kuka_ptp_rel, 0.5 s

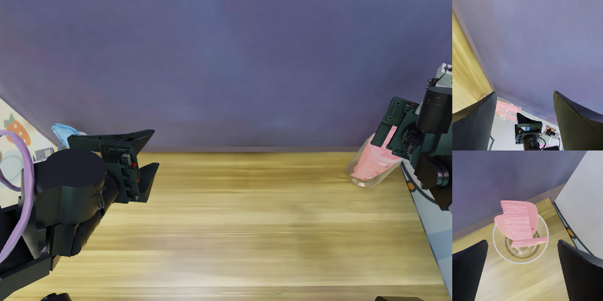R joints -1 67 55 -21 21 12, 346 -373 216, 76 -38 -52, -44 -90 2, 78. L joints -48 51 56 -35 -35 -112, 256 134 306, 90 -13 -42, 42 -1 91, 63. Camera 1 3 717, 53 0 -85, 0 -100 0

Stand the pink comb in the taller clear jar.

R: PTP_REL {A1 5.07, A2 -5.49, A3 7.21, A4 -13.73, A5 4.10, A6 2.87}
R: GRIP(80.4)
L: GRIP(64.4)
